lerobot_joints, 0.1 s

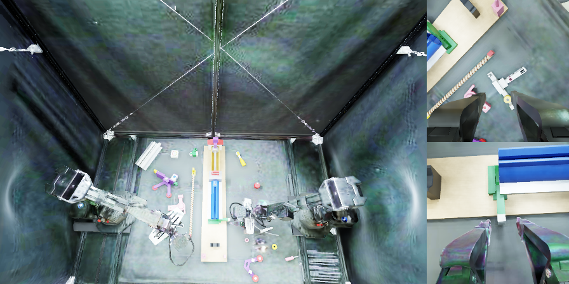R joints 5 -1 56 17 -13 -12, -26 -99 65, -2 70 -71, 100 2 -2, 29. L joints -18 -12 25 1 66 23, -86 164 165, -4 -17 -99, -74 67 -9, 33. Camera -208 17 1216, 45 -1 -89, 2 -100 2
{"right_j1.pos": 5.1, "right_j2.pos": -1.5, "right_j3.pos": 56.0, "right_j4.pos": 16.7, "right_j5.pos": -12.7, "right_j6.pos": -12.2, "right_grip.pos": 48, "left_j1.pos": -18.2, "left_j2.pos": -11.6, "left_j3.pos": 25.1, "left_j4.pos": 1.4, "left_j5.pos": 65.7, "left_j6.pos": 23.5, "left_grip.pos": 55}

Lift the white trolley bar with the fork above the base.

{"right_j1.pos": 5.1, "right_j2.pos": -1.5, "right_j3.pos": 56.0, "right_j4.pos": 16.7, "right_j5.pos": -12.7, "right_j6.pos": -12.2, "right_grip.pos": 50, "left_j1.pos": -21.3, "left_j2.pos": -12.9, "left_j3.pos": 28.9, "left_j4.pos": 1.0, "left_j5.pos": 63.4, "left_j6.pos": 31.6, "left_grip.pos": 53}
